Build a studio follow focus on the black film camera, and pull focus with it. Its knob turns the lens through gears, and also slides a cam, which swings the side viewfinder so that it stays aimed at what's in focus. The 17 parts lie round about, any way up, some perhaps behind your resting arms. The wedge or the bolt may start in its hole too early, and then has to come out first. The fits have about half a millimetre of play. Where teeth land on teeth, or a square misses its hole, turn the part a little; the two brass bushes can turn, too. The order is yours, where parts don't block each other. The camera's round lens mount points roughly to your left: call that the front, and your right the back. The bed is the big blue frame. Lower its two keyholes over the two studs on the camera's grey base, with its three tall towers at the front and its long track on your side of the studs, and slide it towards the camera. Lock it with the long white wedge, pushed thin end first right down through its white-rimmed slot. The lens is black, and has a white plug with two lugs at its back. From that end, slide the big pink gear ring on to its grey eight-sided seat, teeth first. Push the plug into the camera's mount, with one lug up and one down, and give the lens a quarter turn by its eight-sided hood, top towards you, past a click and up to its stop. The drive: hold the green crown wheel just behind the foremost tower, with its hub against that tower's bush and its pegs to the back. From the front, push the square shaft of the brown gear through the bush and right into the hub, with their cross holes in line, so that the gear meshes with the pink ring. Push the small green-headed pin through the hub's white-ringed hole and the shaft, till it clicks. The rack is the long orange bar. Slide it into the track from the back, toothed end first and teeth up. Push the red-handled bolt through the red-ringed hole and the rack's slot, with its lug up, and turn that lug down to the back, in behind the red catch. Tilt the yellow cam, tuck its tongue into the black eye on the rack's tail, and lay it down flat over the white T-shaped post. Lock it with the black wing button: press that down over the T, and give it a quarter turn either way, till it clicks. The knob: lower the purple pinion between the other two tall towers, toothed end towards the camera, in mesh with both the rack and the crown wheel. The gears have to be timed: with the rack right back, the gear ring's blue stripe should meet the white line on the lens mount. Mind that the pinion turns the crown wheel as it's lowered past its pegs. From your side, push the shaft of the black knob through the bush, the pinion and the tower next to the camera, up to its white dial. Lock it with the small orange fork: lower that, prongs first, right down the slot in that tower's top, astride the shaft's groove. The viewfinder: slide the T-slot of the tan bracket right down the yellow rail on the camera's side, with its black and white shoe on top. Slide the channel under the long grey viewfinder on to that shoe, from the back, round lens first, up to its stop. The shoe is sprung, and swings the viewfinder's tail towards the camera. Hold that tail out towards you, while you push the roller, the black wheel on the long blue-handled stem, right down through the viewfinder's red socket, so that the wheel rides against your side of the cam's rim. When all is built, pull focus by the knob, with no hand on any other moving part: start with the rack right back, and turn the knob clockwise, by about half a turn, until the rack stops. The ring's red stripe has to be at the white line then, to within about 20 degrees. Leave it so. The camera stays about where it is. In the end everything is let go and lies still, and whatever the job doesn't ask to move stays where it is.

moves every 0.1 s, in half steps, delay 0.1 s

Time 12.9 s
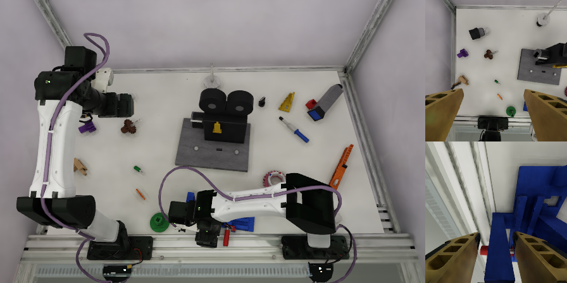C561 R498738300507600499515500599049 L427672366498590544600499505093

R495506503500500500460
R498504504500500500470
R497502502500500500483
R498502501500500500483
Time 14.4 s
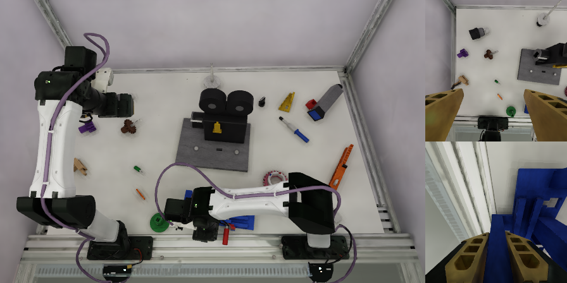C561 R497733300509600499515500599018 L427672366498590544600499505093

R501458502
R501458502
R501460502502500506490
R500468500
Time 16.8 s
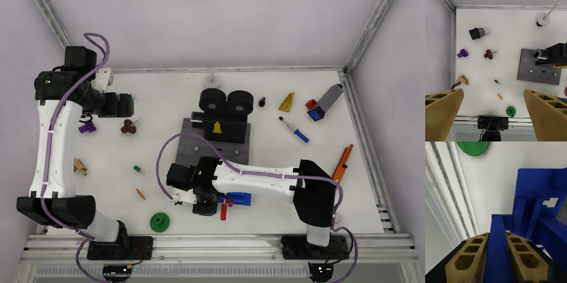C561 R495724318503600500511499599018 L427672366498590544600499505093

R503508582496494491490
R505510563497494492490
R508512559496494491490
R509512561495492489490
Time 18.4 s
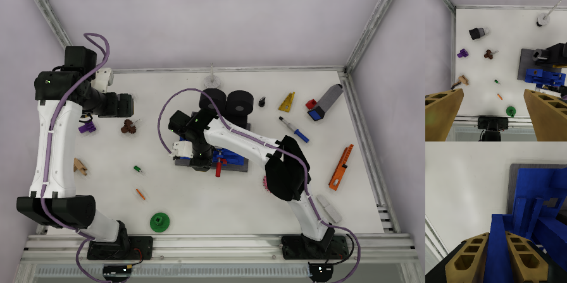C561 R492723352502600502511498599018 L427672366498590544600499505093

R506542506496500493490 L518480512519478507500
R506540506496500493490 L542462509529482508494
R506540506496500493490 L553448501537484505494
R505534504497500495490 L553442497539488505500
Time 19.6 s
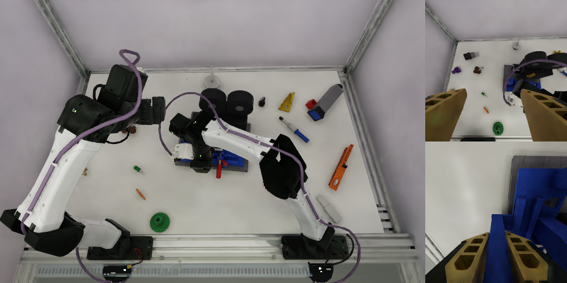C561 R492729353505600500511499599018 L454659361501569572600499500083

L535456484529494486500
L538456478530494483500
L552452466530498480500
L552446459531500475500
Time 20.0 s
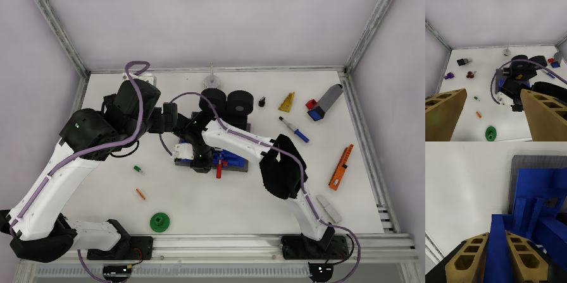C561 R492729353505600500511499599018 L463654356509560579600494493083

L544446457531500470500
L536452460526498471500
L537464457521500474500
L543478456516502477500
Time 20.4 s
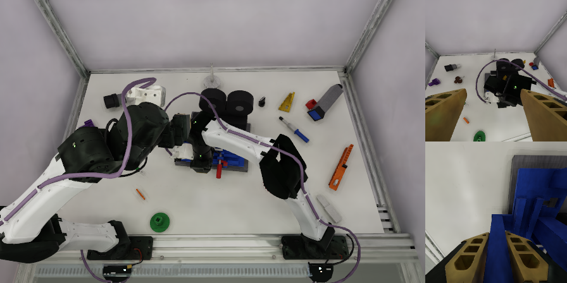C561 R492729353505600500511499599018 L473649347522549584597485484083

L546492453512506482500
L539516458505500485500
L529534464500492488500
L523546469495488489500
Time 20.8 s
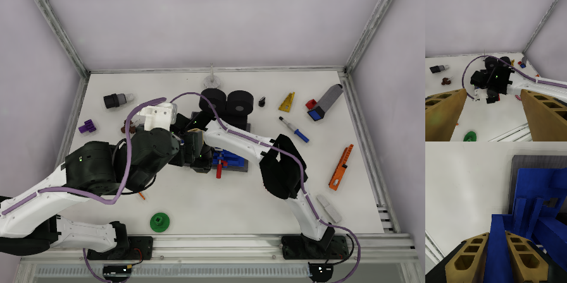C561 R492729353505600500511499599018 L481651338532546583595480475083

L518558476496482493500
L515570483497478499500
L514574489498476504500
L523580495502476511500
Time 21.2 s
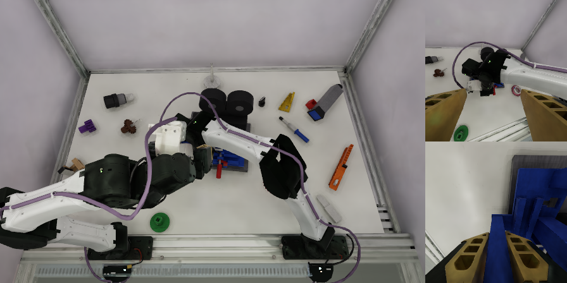C561 R492729353505600500511499599018 L486660332531548582595477478083

L528580499504474514500
L529580500508474516500
L526578500513476516500
L522578497515476516500
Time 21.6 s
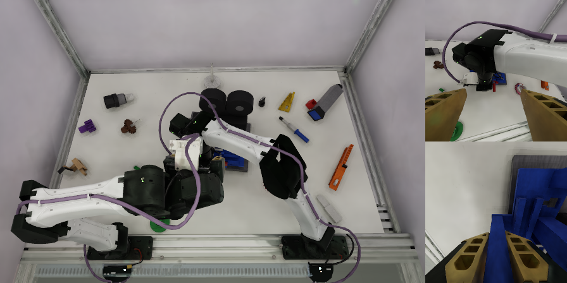C561 R492729353505600500511499599018 L492673330521551583597482486083

L521576499518478517500
L521576496523478516500
L516578495525480517500
L516576492529484515500
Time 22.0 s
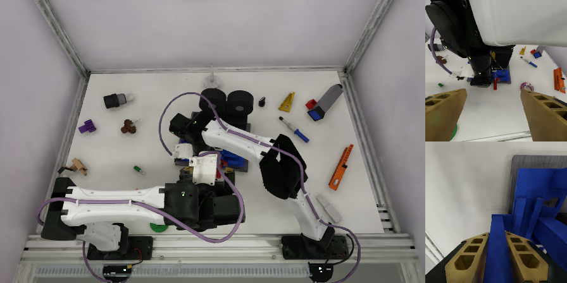C561 R492729353505600500511499599018 L498687329510549587599490494083

L512574492531488515500
L511572491533490517500
L512572490534494516500
L507546496529496512500
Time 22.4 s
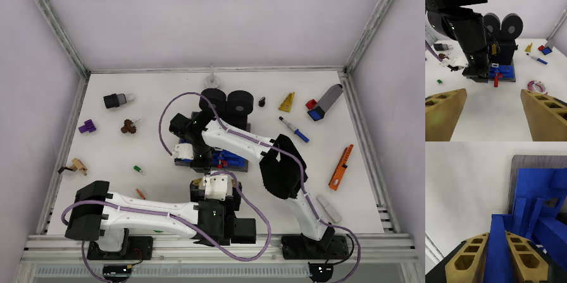C561 R492729353505600500511499599018 L501701326503542591600498498083

L502546496530500514500
L504544495530502514500
L507554493530504516500
L507552493528504518500
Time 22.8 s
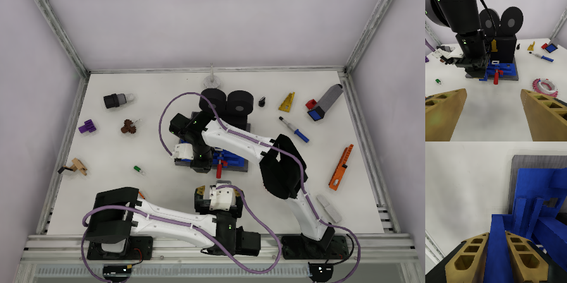C561 R492729353505600500511499599018 L502711325500534594600503499083

L503532498525504512500
L501520497522506512500
L498516497520506516500
L498518497518508517500
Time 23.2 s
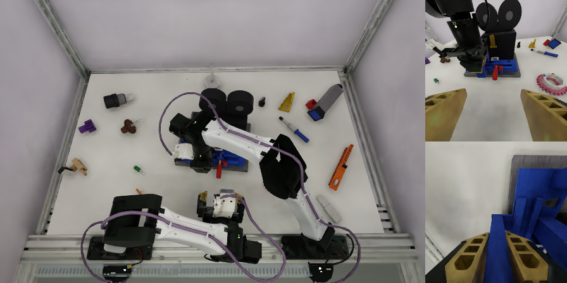C561 R492729353505600500511499599018 L503717324499528596600507499083

L496520498516506521500
L493516497515506519500
L496514498515506519500
L495514496515508519500
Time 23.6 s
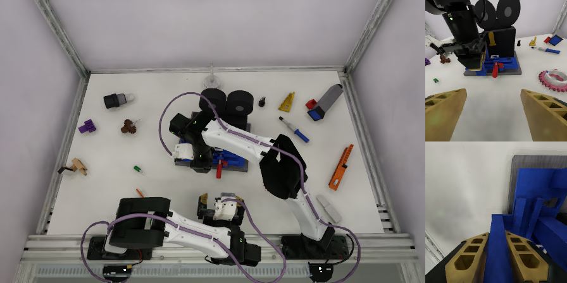C561 R492729353505600500511499599018 L503721324498527596599510499083

L493512497516508521500
L494508499515508519500
L496504501515506516500
L496500501514506515500
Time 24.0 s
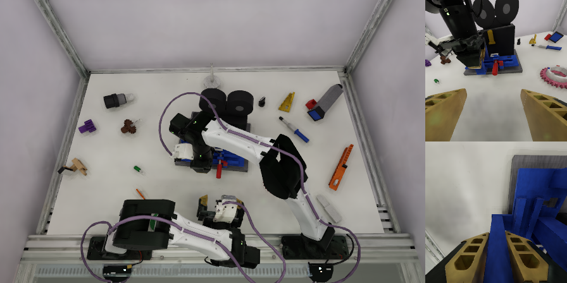C561 R492729353505600500511499599018 L502723323499526597599513498083

L496500501514506515500
L496498501511506514500
L496496501511506514500
L496496501511504514500
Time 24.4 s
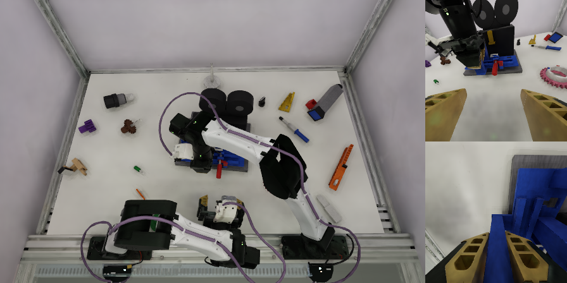C561 R492729353505600500511499599018 L502723323499524597599513498083

L494496502508504512500
L494496502505502508500
L496494501
L497494499
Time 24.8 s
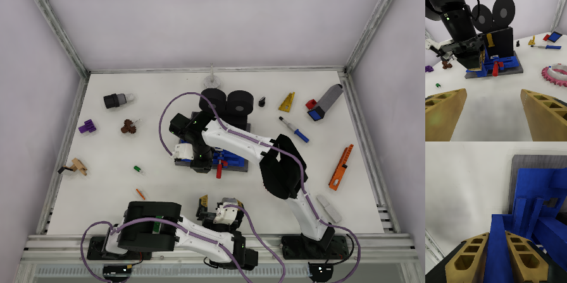C561 R492729353505600500511499599018 L502723324500520598598518496083

hold
hold
hold
hold
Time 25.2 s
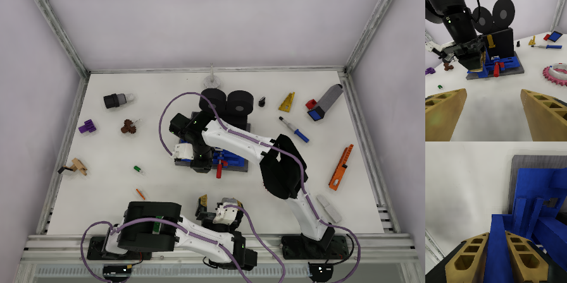C561 R492729353505600500511499599018 L501723324500520598598520496083

R498504501
R499506503502502499490
R499514506
R499520506
R496522505
R493522507
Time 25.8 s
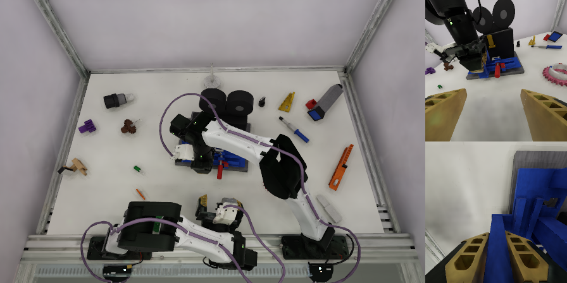C561 R493730353506600499511500599018 L501723324500520598598520496083

R489522512
R487524513
R488524510504502502490
R493526507
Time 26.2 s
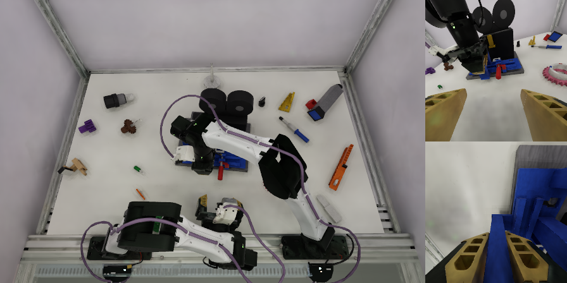C561 R493731353506600499511500599018 L501723324500520598598520496083

R494526506
R493524504
R495520503
R497518502
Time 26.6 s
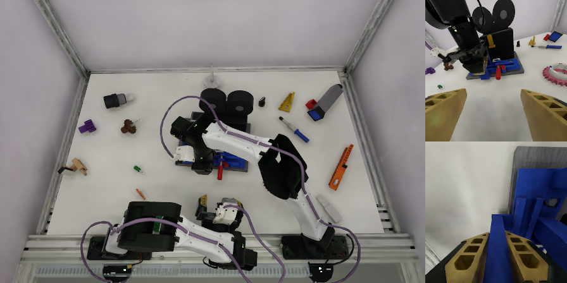C561 R493732353506600501511499599018 L501723324500520598598520496083

R497516502
R497518502
R497516502
R497516502
R497514502
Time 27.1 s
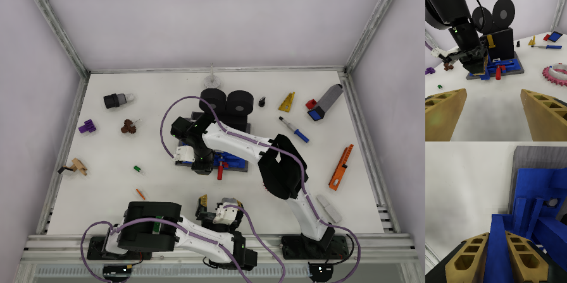C561 R493733353506600501511498599018 L501723324500520598598519496083

R497514502
R498512501
R498512501
R498512501
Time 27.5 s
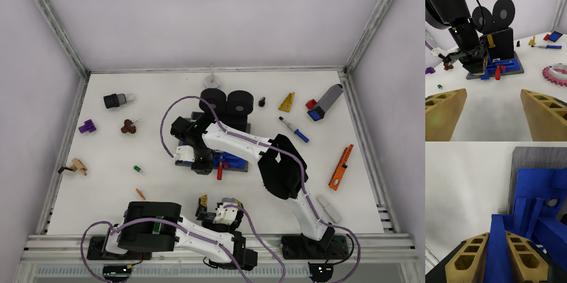C561 R493733354505600501512498599018 L501723324500520598598519496083

R500510500
R500504500
hold
hold
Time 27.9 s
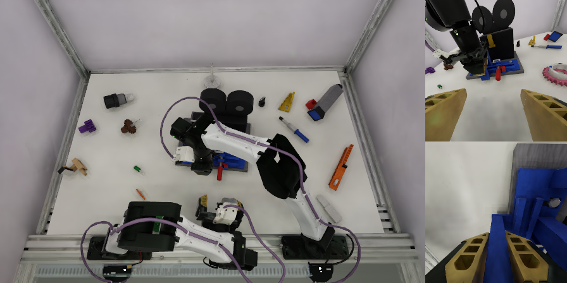C561 R493734354506600501512498599018 L501723324500520598598519496083

R497502507502500499490
R496500512504500499490
R496500519507500500490
R495498522508500502490
R497498525506498501490
R499496527
R498496534
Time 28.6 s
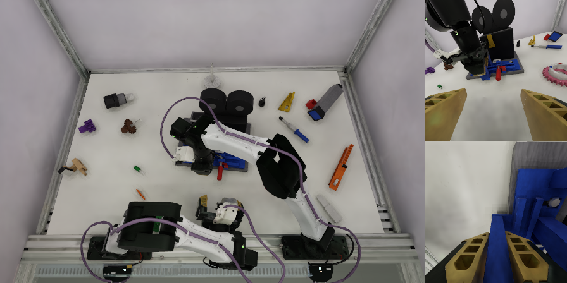C561 R493734354506600501512498599018 L501723324500520598598519496083

R500496536506500501490
R501496538506500501490
R500496536508500502490
R501498535508500502490
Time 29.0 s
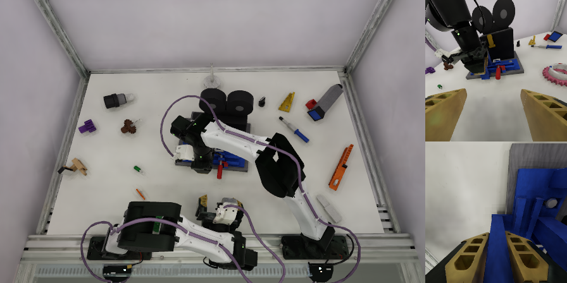C561 R493734355506600500512499599018 L501723324500520598598519496083

R502498532508500502490
R501498531507500500490
R501498531507500500490
R501498531507500500490
R501498528507500500490
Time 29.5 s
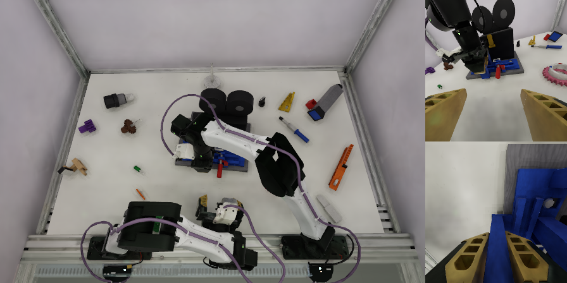C561 R493734356506600501513499599018 L501723324500520598598519496083

R500498522507498500490
R500498519507498500490
R501498516507498500490
R500498514507500500490
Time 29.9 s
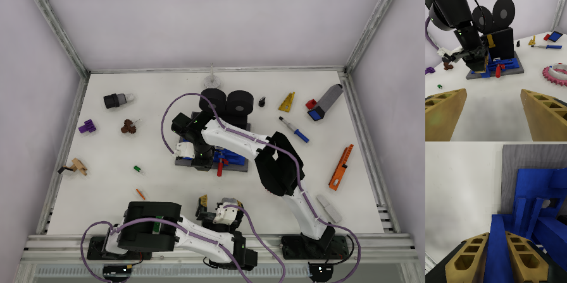C561 R493734357506600501512498599018 L501723324500520598598519496083

R500498514506500501490
R499498513506502501490
R499498513506502501490
R499498513506502501490
R499498513506502501490
R499498513
R499498513
R499498513
R499498513
R499498513
R499500506503500501490
R500500500500500500490
R500500500500500500514
R500500500500500500514
R501500502500500500512
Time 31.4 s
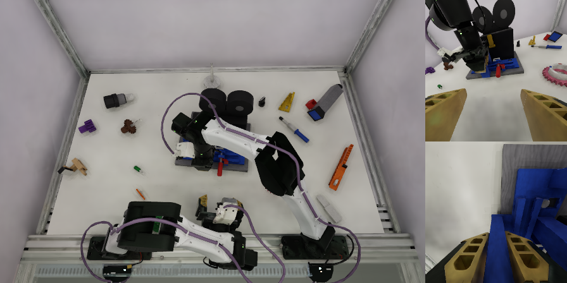C561 R493734358506600502512497599025 L501723324500520598598519496083

R500500488
R500500488
R500500488
R510492482492500495500
R520482473489500490500
R521454474489504490500
R520426475490508492500
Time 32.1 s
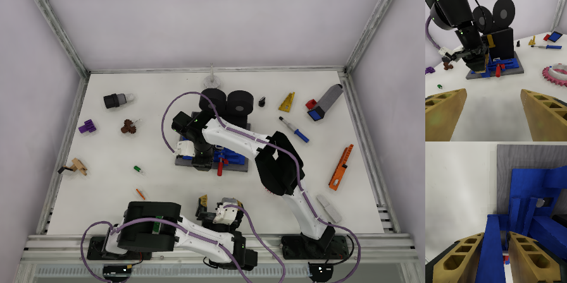C561 R493733359507600503512496599031 L501723324500520598598519496083

R540416474488522493509
R561418472488536493509
R585430466485548491516
R606422457485552488512
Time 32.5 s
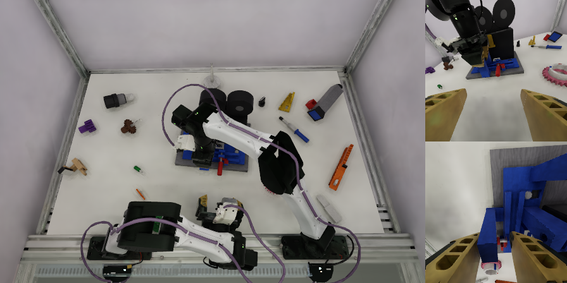C561 R495727360508600501520497598042 L501723324500520598598519496083

R599424455485544488506
R604426447486544485511
R605434441485548484511
R586448427480538487507
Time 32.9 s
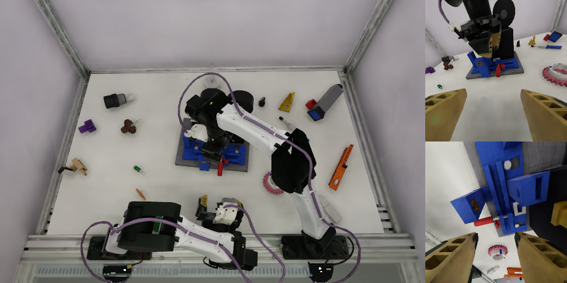C561 R508720363511599500541496591058 L501723324500520598598519496083

R579448415476534492500
R579444413476534496500
R590442408478530503500
R597438406479526509500
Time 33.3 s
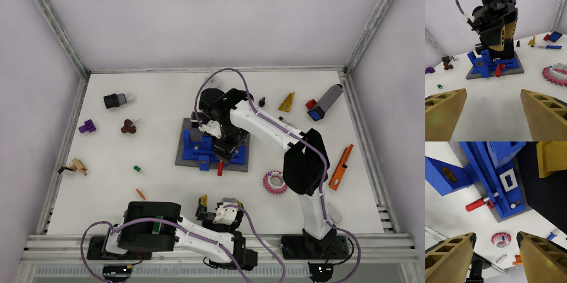C561 R519716361515599496556495582062 L501723324500520598598519496083

R583444408480518513500
R574454404481514515500
R568466399480510518500
R567472394480508520500
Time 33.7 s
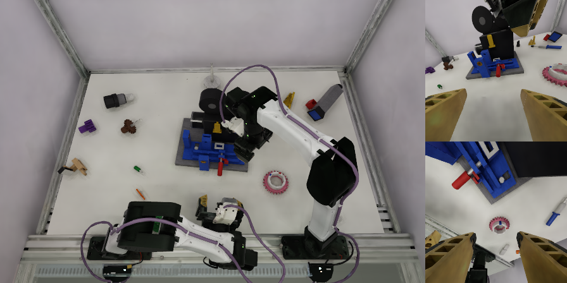C561 R535710356513599495566495575062 L501723324500520598598519496083

R541474409483504521500
R535480408486504523500
R536492401486504523500
R550498389485506524500
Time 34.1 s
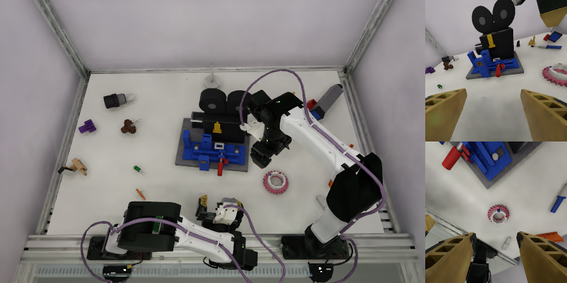C561 R546708349509599495571498571062 L501723324500520598598519496083

R533492407486504523500
R524500405489502524500
R521514400490502525500
R530524385489504526500
